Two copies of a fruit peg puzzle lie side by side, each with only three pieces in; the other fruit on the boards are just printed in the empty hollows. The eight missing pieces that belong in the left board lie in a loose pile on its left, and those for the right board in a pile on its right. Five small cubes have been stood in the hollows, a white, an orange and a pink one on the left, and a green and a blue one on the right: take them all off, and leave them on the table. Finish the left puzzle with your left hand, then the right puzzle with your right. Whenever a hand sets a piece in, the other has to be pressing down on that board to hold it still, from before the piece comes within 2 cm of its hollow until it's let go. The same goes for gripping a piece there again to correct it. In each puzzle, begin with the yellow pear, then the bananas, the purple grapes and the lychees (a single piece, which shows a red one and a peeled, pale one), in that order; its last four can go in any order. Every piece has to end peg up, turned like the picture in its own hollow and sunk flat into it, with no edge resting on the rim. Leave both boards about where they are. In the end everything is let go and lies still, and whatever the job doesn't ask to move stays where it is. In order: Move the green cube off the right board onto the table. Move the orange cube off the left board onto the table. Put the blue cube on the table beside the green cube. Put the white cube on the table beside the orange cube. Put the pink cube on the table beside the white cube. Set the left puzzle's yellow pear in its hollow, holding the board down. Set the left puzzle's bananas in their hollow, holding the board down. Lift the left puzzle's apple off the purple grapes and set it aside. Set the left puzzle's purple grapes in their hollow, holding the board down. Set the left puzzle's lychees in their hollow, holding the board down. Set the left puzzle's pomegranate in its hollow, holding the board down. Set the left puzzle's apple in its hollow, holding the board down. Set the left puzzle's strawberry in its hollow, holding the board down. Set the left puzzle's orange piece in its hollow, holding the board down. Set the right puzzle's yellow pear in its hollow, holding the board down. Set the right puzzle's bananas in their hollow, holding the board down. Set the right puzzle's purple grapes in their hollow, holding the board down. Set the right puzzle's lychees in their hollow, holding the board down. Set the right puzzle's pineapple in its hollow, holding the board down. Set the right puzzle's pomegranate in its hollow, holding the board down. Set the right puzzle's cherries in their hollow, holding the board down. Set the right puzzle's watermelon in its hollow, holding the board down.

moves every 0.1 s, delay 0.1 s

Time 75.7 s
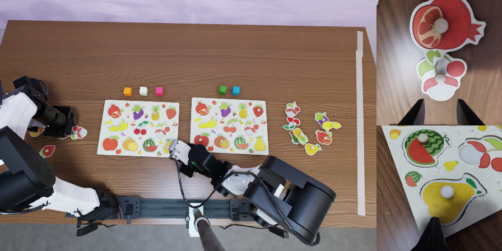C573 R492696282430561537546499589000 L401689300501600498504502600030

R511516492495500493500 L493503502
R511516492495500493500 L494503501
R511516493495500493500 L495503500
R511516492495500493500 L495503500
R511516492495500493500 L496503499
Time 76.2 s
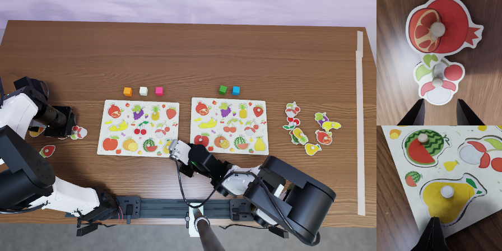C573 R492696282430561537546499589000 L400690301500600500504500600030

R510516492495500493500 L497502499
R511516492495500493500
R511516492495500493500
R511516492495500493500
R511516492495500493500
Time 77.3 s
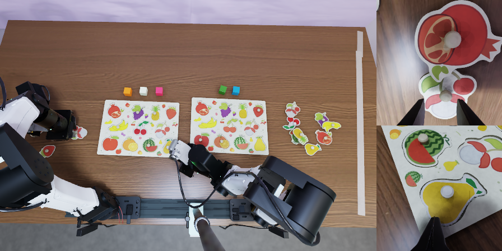C573 R492696282430561537546499589000 L399694299500600498498502600030

R511516492495500493500 L499507504501496500500
R511516492495500493500 L499505505501497500500
R511516492495500493500 L499502504
R511516492495500493500 L500500503
R511516492495500493500 L500499502
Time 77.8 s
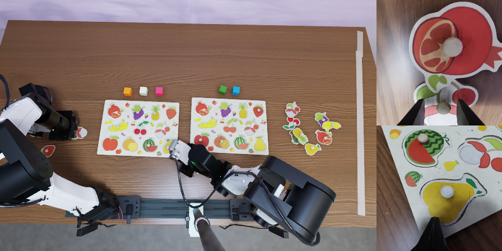C573 R492696282430561537546499589000 L399697300500600498496502600030

R511516492495500493500 L500499502
R511516492495500493500 L501499502
R511516492495500493500 L501499502
R511516492495500493500
R511516492495500493500
R511516492495500493500
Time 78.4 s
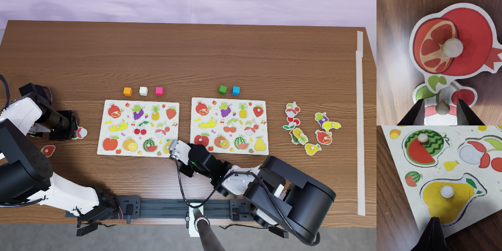C573 R492696282430561537546499589000 L399697300500600499494501600030

R511516492495500493500
R511516492495500493500
R511516492495500493500
R511516492495500493500
R511516492495500493500 L500499501501501500477
R511516492495500493500 L500499501501500500477
R511516492495500493500 L500499501501500500488
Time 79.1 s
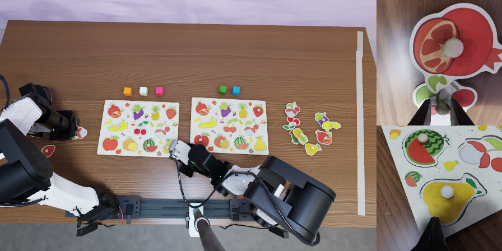C573 R492696282430561537546499589000 L399697300500600499494501600015

R511516492495500493500
R511516492495500493500
R511516492495500493500
R511516492495500493500 L501499501500501500504
R511516492495500493500 L501498501
R511516492495500493500 L504496503
R511516492495500493500 L507493504
R511516492495500493500 L510484506
R511516492495500493500 L512475508
R511516492495500493500 L509463506
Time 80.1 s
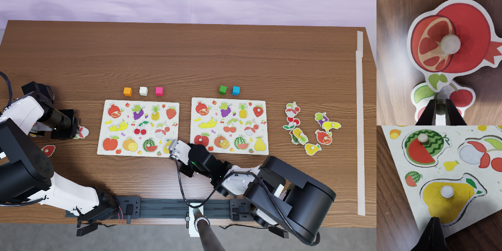C573 R492696282430561537546499589000 L401696301501600499495502600011

R511516492495500493500 L507456504
R511516492495500493500 L515465499500505500500
R511516492495500493500 L525478496498512499500
R511516492495500493500 L548490494497529499500
R511516492495500493500 L565496494497543499500
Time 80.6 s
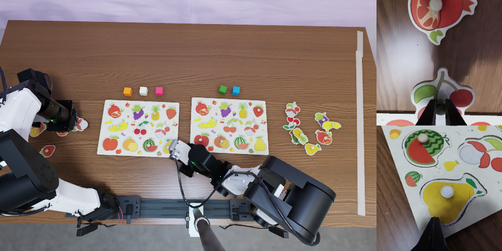C573 R492696282430561537546499589000 L406685305499600502502498600011

R511516492495500493500 L580498493498558500500
R511516492495500493500 L584497494499565500500
R511516492495500493500 L585498496500569501500
R511516492495500493500 L584498497500571501500
R511516492495500493500 L583499498500571501500
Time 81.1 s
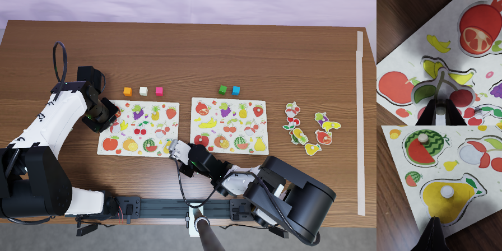C573 R492696282430561537546499589000 L440684305500600501571499570011

R511516492495500493500 L582499499500570502500
R511516492495500493500 L577501503501565502500
R511516492495500493500 L574504504501561502500
R511516492495500493500 L554513503500547502500
R511516492495500493500 L538520504501535501500
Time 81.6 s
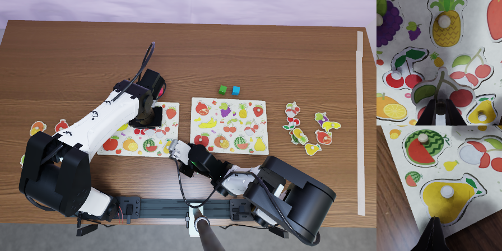C573 R492696282430561537546499589000 L474685304500600501600500491011

R511516492495500493500 L519525504501521501500
R511516492495500493500 L508526506501511500500
R511516492495500493500 L503521504501506500500
R511516492495500493500 L501517501500504501500
R511516492495500493500 L501510500
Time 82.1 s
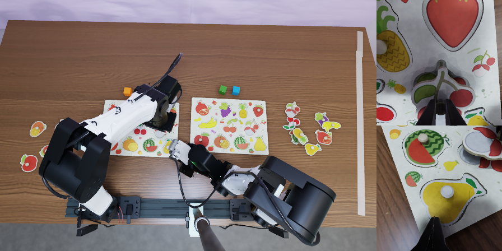C573 R492696282430561537546499589000 L481693305500600501595500470011

R511516492495500493500 L500507500
R511516492495500493500 L500506499
R511516492495500493500 L499506498
R511516492495500493500 L499506497
R511516492495500493500 L499506497
R511516492495500493500 L499505497
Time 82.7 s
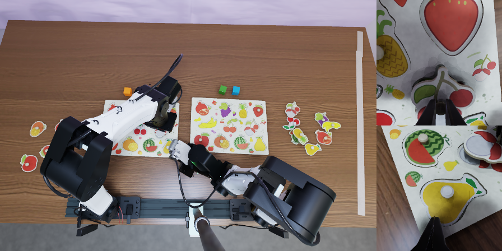C573 R492696282430561537546499589000 L481693306500600502595500469011

R511516492495500493500 L498504498
R511516492495500493500
R511516492495500493500
R511516492495500493500
R511516492495500493500
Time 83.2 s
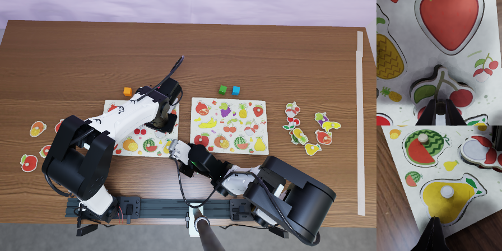C573 R492696282430561537546499589000 L481695305500600501595501467011

R511516492495500493500
R511516492495500493500 L499501500
R511516492495500493500
R511516492495500493500
R511516492495500493500
R511516492495500493500
R511516492495500493500
R511516492495500493500
R511516492495500493500
R511516492495500493500
R511516492495500493500 L499502500
R511516492495500493500 L499504499499499501500
R511516492495500493500 L499505499
R511516492495500493500 L499505499498500501500
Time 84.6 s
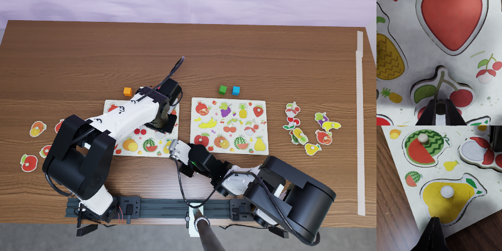C573 R492696282430561537546499589000 L481696305499600501595501467011

R511516492495500493500 L499502499
R511516492495500493500
R511516492495500493500
R511516492495500493500
R511516492495500493500
R511516492495500493500
R511516492495500493500
R511516492495500493500
R511516492495500493500 L500500500500500500514
R511516492495500493500 L500500500500500500514
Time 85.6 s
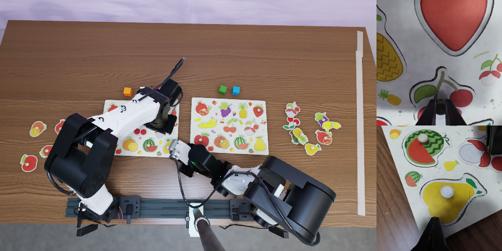C573 R492696282430561537546499589000 L481697304498600500595502467012

R511516492495500493500 L500500500500500500510
R511516492495500493500
R511516492495500493500
R511516492495500493500
R511516492495500493500 L501492500
R511516492495500493500 L501486500
R511516492495500493500 L497470501500499500500
R511516492495500493500 L494454504501498499500
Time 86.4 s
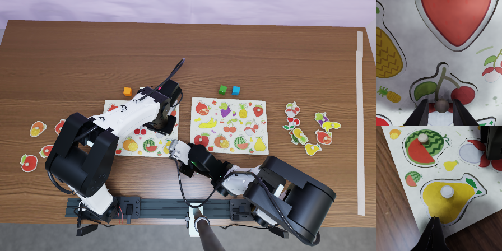C573 R492696282430561537546499589000 L480696303497600498594502467023

R511516492495500493500 L475455505503494498500
R511516492495500493500 L455464503503489498500
R511516492495500493500 L429480498501482499500
R511516492495500493500 L416493494499479500500
R511516492495500493500 L410497493499477500500
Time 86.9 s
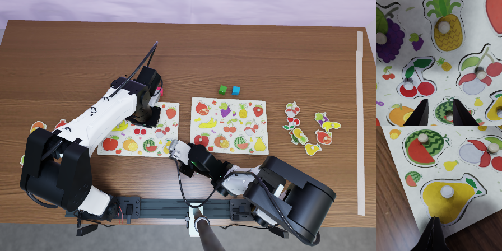C573 R492696282430561537546499589000 L461685305499600499599501485023

R511516492495500493500 L411495497501476500500
R511516492495500493500 L412494499502476500500
R511516492495500493500 L412494499502476500500
R511516492495500493500 L412495499502478500500
R511516492495500493500 L412495501502479501500
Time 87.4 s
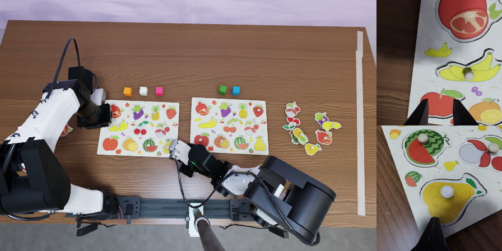C573 R492696282430561537546499589000 L427685304500600497598501521023

R511516492495500493500 L412496504502482501500
R511516492495500493500 L413497503501484501500
R511516492495500493500 L427500502501489501500
R511516492495500493500 L441503501501492501500
R511516492495500493500 L467509500
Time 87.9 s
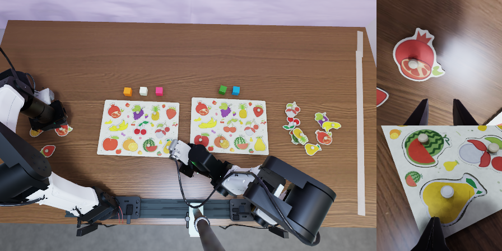C573 R492696282430561537546499589000 L392685304500600499588501547023

R511516492495500493500 L482513501
R511516492495500493500 L492511502
R511516492495500493500 L493508503
R511516492495500493500 L494505503
R511516492495500493500 L495504501
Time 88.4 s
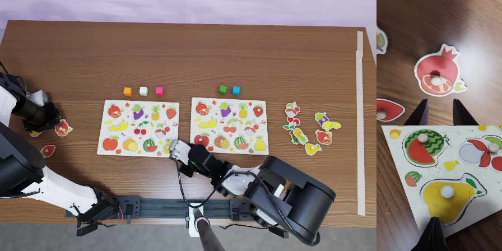C573 R492696282430561537546499589000 L386689304500600498588501548023

R511516492495500493500 L496504500
R511516492495500493500 L497504499
R511516492495500493500 L497504499
R511516492495500493500 L497503499
R511516492495500493500 L497503499
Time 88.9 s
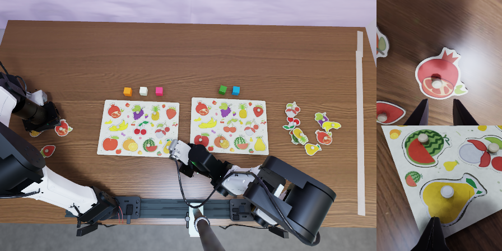C573 R492696282430561537546499589000 L386689304500600499588501548023

R511516492495500493500 L498502500
R511516492495500493500
R511516492495500493500
R511516492495500493500
R511516492495500493500
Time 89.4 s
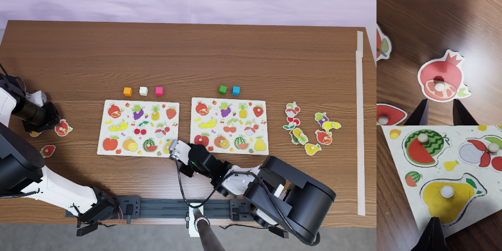C573 R492696282430561537546499589000 L385690304500600499588501548023

R511516492495500493500 L501504499
R511516492495500493500 L501507498
R511516492495500493500 L501511498
R511516492495500493500 L499512499
R511516492495500493500 L498511501
R511516492495500493500 L498510502
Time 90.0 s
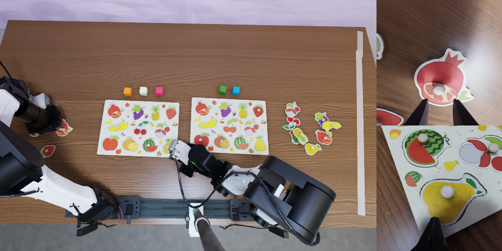C573 R492696282430561537546499589000 L386694303500600498588501548023

R511516492495500493500 L498509503
R511516492495500493500 L498508503
R511516492495500493500 L498506503
R510516492495500493500 L498504503
R511516492495500493500 L498502502
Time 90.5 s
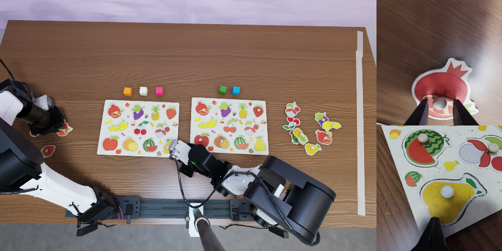C573 R492696282430561537546499589000 L386697304500600499588501548023

R511516492495500493500 L499501501
R511516492495500493500
R511516492495500493500
R511516492495500493500
R511516492495500493500
R511516492495500493500
R511516492495500493500
R511516492495500493500 L500500500500500500483
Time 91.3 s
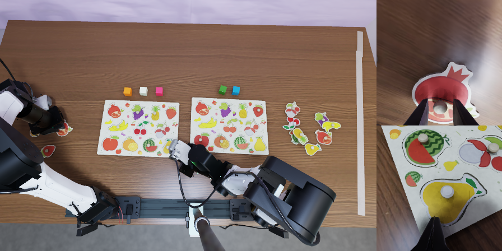C573 R492696282430561537546499589000 L385697304500600499588501548023

R511516492495500493500 L500500500500500500483
R511516492495500493500 L500500500500500500492
R511516492495500493500
R511516492495500493500
R511516492495500493500
R511516492495500493500 L500494500500500500504
R511516492495500493500 L500488500
R511516492495500493500 L500472500
R511516492495500493500 L501455501
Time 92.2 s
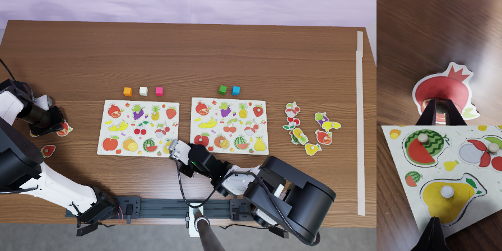C573 R492696282430561537546499589000 L385697304500600499588501548011

R511516492495500493500 L509454506502498501500
R511516492495500493500 L518458510503496502500
R511516492495500493500 L543472516502493501500
R511516492495500493500 L564482523501490500500
R511516492495500493500 L580488528502487500500
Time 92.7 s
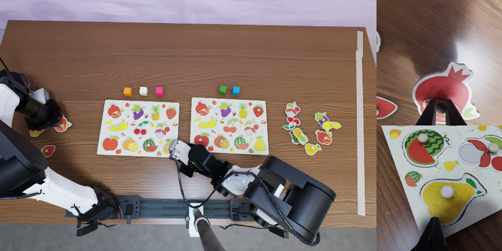C573 R492696282430561537546499589000 L392687307500600499587501550011

R511516492495500493500 L585489528502483500500
R511516492495500493500 L580490528503480500500
R511516492495500493500 L576491529504479500500
R511516492495500493500 L558500523504480500500
R511516492495500493500 L543509520504483500500
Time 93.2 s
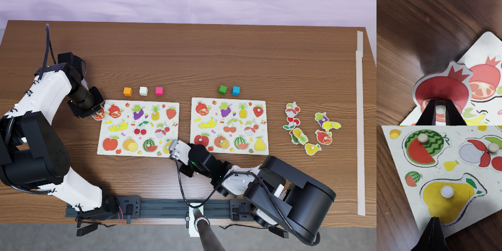C573 R492696282430561537546499589000 L425687317499600498581502558011

R511516492495500493500 L523517515503486500500
R511516492495500493500 L510523510502490499500
R511516492495500493500 L505518505501493499500
R511516492495500493500 L504512504502496500500
R511516492495500493500 L504504505502497500500
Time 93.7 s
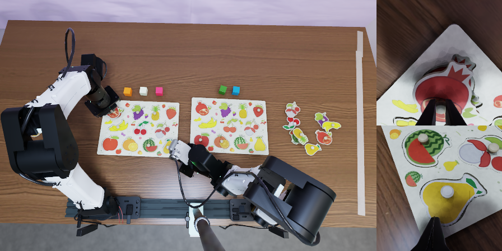C573 R492696282430561537546499589000 L432694321500600499574501567011

R511516492495500493500 L504501505
R511516492495500493500 L504499504
R511516492495500493500 L504499503
R511516492495500493500 L503498502
R511516492495500493500 L503498502
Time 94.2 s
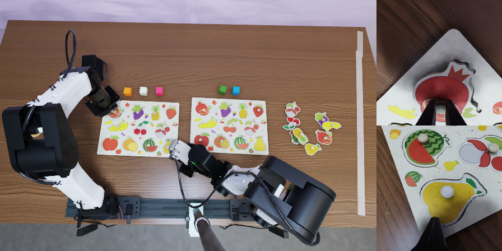C573 R492696282430561537546499589000 L432695321499600500573500568011

R511516492495500493500 L503498502
R511516492495500493500 L503498502
R511516492495500493500 L503498502
R511516492495500493500 L502498502
R511516492495500493500 L500498502
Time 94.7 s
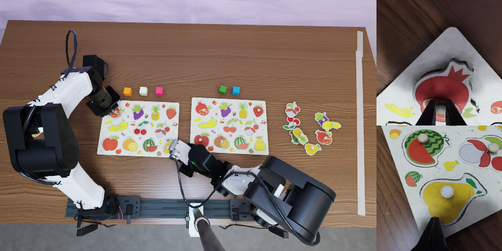C573 R492696282430561537546499589000 L433695321499600500572500569011

R511516492495500493500 L500498502
R511516492495500493500 L500499502
R511516492495500493500
R511516492495500493500
R511516492495500493500
R511516492495500493500
R511516492495500493500 L500502499
R511516492495500493500 L500504498499501500500
R511516492495500493500 L500506497498501500500
R511516492495500493500 L500507497
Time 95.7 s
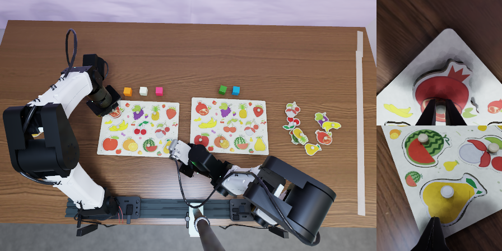C573 R492696282430561537546499589000 L433695322500600501572500569011

R511516492495500493500 L500506497
R511516492495500493500 L500504498
R511516492495500493500 L500503499
R511516492495500493500 L500503498
R511516492495500493500 L500503499
R511516492495500493500 L500503498
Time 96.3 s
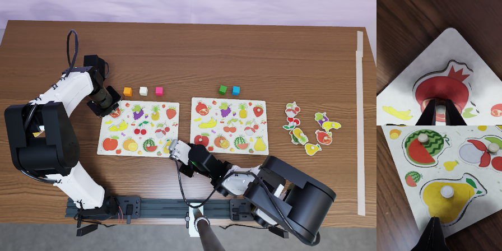C573 R492696282430561537546499589000 L433696322500600500572501569011

R511516492495500493500 L500502498
R511516492495500493500 L500502497
R511516492495500493500 L500502497
R511516492495500493500 L500502497
R511516492495500493500 L500501498
R511516492495500493500
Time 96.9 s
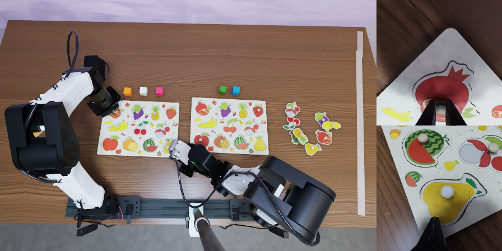C573 R492696282430561537546499589000 L433696321500600500572501569011

R511516492495500493500
R511516492495500493500
R511516492495500493500 L500500499499500500514
R511516492495500493500 L500500499499500500514
R511516492495500493500 L500500499499500500510
R511516492495500493500
